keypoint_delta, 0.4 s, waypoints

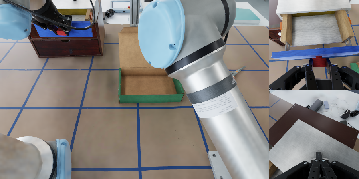R -269 294 797, -30 86 41, 81 0 59, 0. L -273 337 578, 2 85 52, 100 1 -5, 36. Camera 577, 2 76 65, 100 -2 0

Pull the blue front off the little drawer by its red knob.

R500500500504500503496500497 L500500481465500502537500499
